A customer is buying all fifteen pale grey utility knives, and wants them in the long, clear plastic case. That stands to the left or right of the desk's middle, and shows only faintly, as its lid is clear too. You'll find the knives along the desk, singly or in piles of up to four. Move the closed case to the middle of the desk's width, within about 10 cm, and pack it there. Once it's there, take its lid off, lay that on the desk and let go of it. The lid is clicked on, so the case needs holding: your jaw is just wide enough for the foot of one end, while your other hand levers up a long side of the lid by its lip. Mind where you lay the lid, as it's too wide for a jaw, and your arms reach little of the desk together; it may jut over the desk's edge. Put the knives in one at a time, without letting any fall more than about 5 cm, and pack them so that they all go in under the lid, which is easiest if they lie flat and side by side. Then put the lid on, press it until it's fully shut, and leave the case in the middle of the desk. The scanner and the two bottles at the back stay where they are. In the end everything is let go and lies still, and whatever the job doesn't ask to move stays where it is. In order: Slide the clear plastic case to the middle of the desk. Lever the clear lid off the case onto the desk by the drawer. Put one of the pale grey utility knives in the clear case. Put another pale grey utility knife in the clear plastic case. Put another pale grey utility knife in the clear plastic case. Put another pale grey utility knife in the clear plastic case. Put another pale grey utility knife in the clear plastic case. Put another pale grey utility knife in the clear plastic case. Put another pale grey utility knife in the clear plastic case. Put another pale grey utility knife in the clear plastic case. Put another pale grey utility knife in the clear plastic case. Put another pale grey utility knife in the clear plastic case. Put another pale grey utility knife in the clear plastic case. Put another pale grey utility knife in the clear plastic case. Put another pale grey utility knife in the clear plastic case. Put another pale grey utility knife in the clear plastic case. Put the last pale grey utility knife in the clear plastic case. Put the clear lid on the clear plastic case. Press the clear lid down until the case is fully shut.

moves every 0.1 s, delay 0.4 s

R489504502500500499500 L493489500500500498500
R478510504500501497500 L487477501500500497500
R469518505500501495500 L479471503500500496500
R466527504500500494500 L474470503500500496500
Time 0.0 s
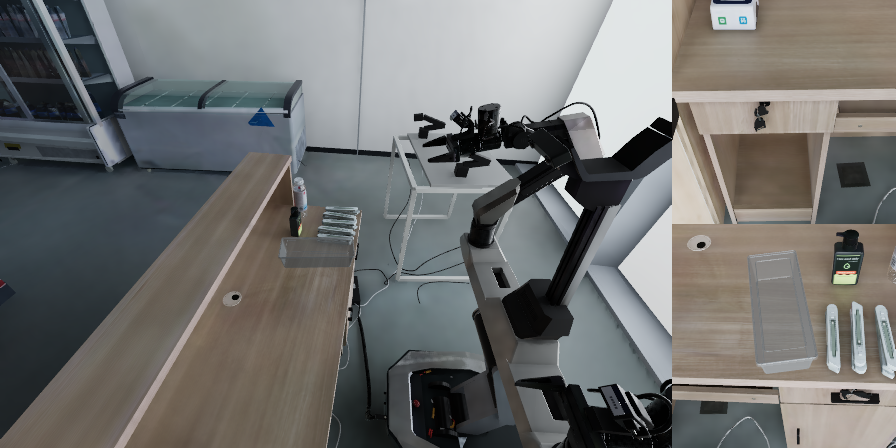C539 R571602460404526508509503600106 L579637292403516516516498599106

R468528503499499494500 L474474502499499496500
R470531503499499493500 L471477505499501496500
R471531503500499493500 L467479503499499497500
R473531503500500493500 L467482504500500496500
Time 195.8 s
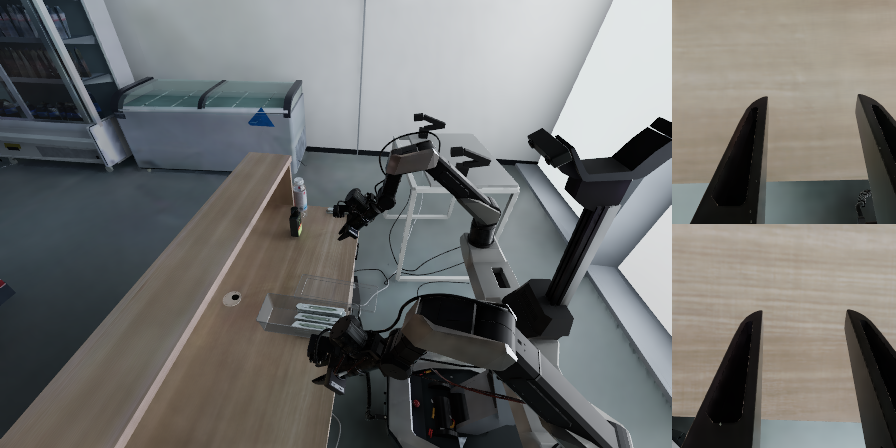C539 R506694469437577509509495600030 L491685332430571512517500599033

R504499542499500501500
R504500541
R506501542
R506502541
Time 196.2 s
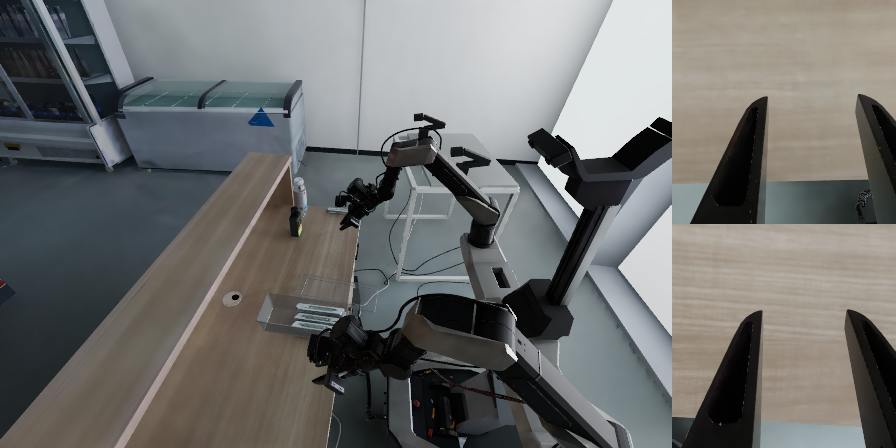C539 R508693483437577507508497600030 L491685332430571512517500599033

R505501540499500500500
R505501541
R506501543
R506502541499500500500
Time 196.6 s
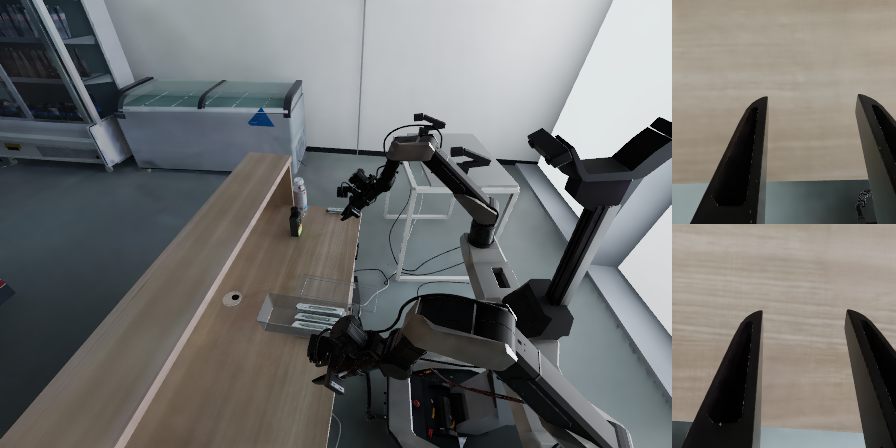C539 R509693496436576506507497600030 L491685332430571512517500599033

R506503541
R506504541
R506505537
R504505525499500500505
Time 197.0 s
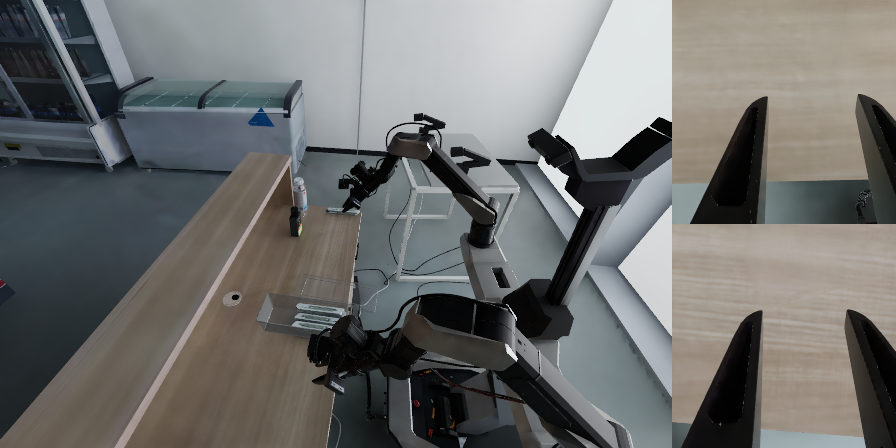C539 R511692512436576504505498600030 L491685332430571512517500599033

R504508519499500500505
R503510517
R504511517
R504510514
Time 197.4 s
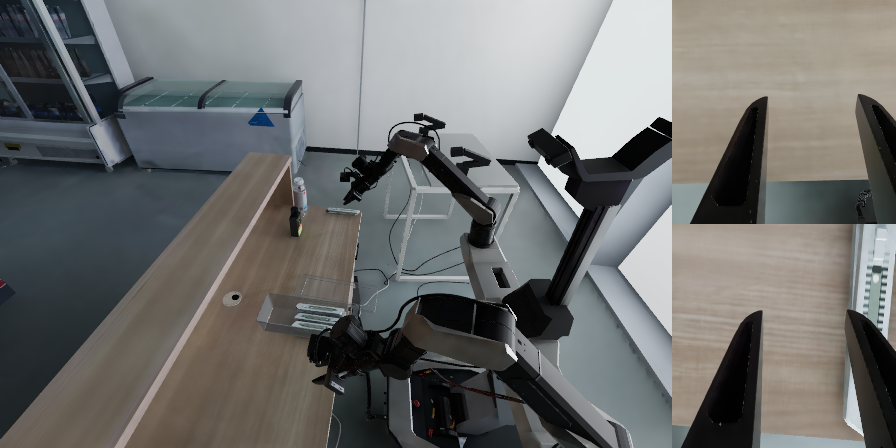C539 R513693525436576504505499600031 L491685332430571512517500599033

R503508511
R502506509
R502505509
R503505509
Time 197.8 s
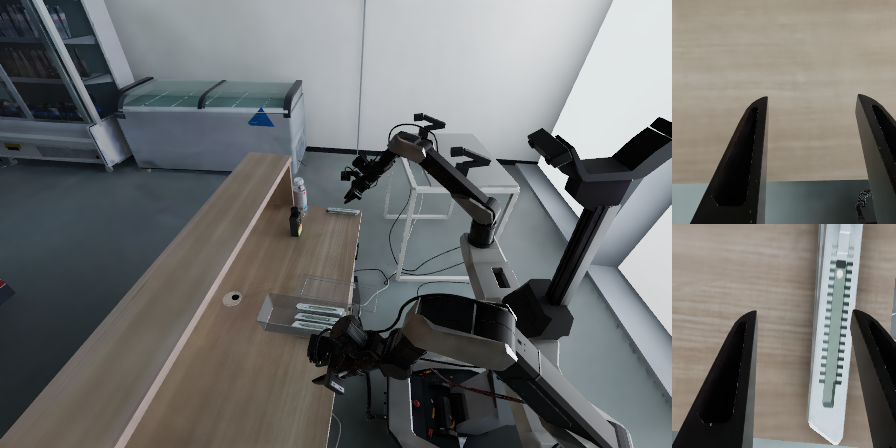C539 R513695530435576504505499600035 L491685332430571512517500599033

R503505509
R502505507
R501504505
R501502502
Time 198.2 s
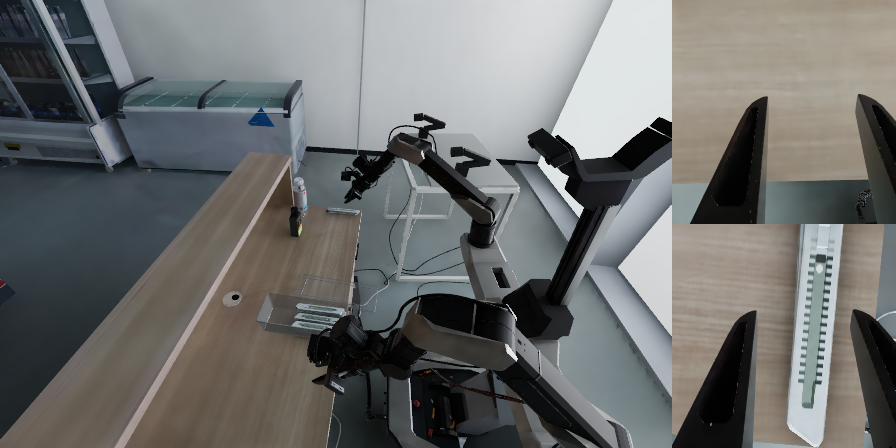C539 R514697534436576503505499600035 L491685332430571512517500599033

hold
hold
hold
hold
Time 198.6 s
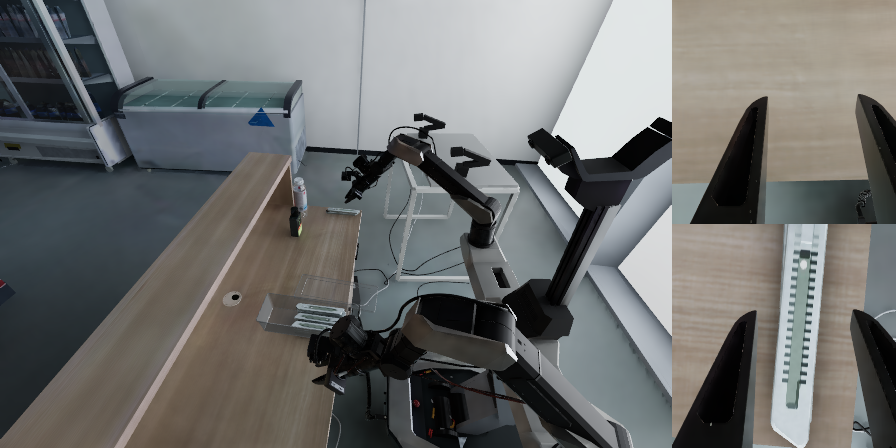C539 R514698536436576504505499600035 L491685332430571512517500599033

R506510501500503500500
R511520500499506500500
R515532497498508499500
R515537497499508498500
R510533497499504498500
R505528497
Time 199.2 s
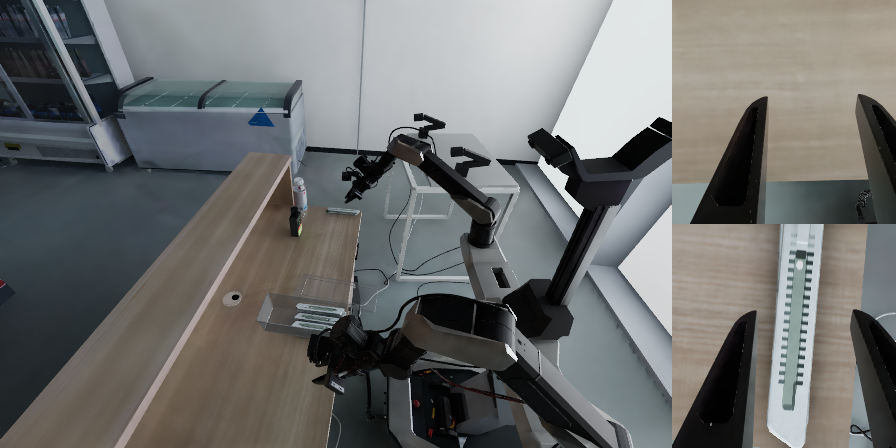C539 R515699536435576505507499600035 L491685332430571512517500599033

R501515498499500500465
R500508498499500500465
R499502499500500500479
R499501499500501500479
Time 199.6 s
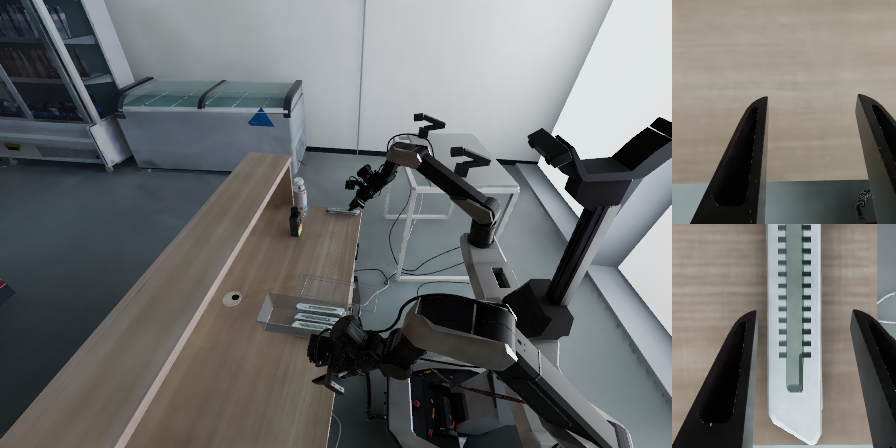C539 R519710536436576509514500599035 L491685332430571512517500599033

R499501499500501500479
R498483495
R498465491
R495461479
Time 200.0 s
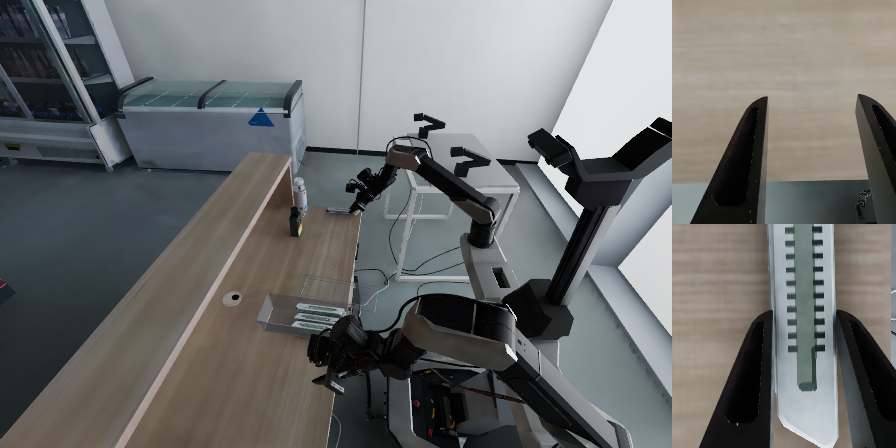C539 R520714536437577509514500599022 L491685332430571512517500599033

R488462472502499502490
R489470465
R491476462
R491477463
